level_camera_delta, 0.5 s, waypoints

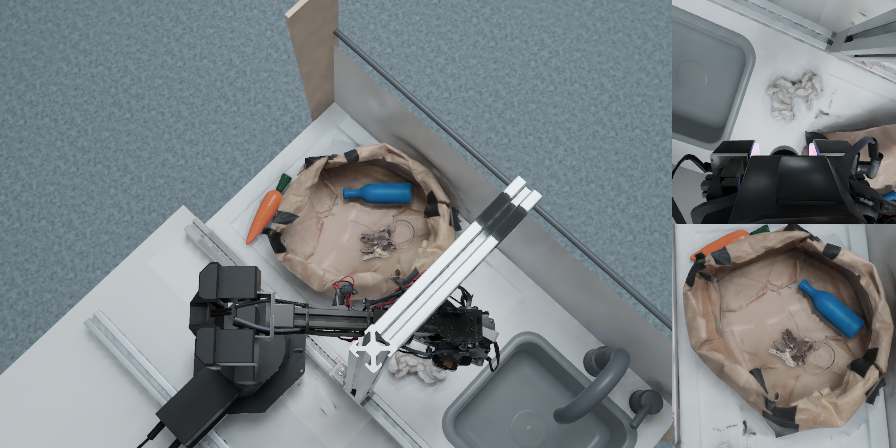R 143 1057 128, -1 100 0, -92 -1 38, 41. Camera 1220, 0 96 27, 100 0 0

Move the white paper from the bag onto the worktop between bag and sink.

R500496500500500499501
